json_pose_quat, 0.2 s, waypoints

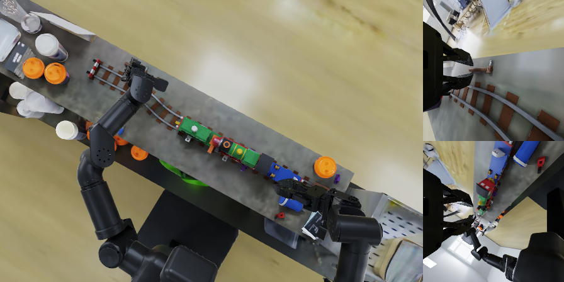R 457 -125 285, -12 80 -58, -60 41 69, 32. L 572 632 29, 18 52 -83, -96 -9 -27, 24. Camera 389 102 1438, 6 4 -100, 52 -85 0
{"right": {"position": [0.457, -0.125, 0.285], "rotation": [0.093, -0.310, 0.834, 0.448], "gripper": 0.032}, "left": {"position": [0.572, 0.632, 0.029], "rotation": [0.270, -0.732, 0.618, 0.103], "gripper": 0.024}}

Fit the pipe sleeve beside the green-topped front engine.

{"right": {"position": [0.457, -0.126, 0.285], "rotation": [0.092, -0.310, 0.834, 0.447]}, "left": {"position": [0.573, 0.635, 0.027], "rotation": [0.265, -0.733, 0.619, 0.100]}}
